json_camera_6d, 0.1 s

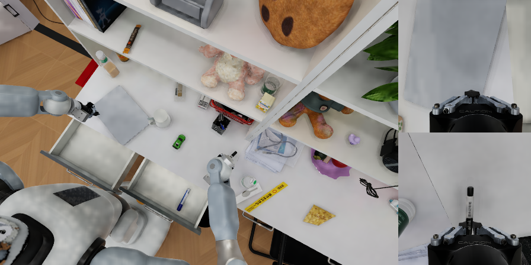R 148 145 1111, 25 1 97, -68 -71 18, 13. L -539 -100 1147, 9 5 99, -55 83 1, 0. Camera 1167, 0 -24 -97
{"right": {"position": [0.148, 0.145, 1.111], "rotation": [-0.691, 0.702, 0.172, -0.679, -0.712, 0.177], "gripper": 0.013}, "left": {"position": [-0.539, -0.100, 1.147], "rotation": [0.828, 0.550, -0.108, -0.553, 0.833, 0.008], "gripper": 0.000}}

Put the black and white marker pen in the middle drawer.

{"right": {"position": [0.148, 0.140, 1.103], "rotation": [-0.687, 0.703, 0.181, -0.682, -0.711, 0.172], "gripper": 0.000}, "left": {"position": [-0.539, -0.100, 1.147], "rotation": [0.828, 0.550, -0.109, -0.553, 0.833, 0.008], "gripper": 0.000}}
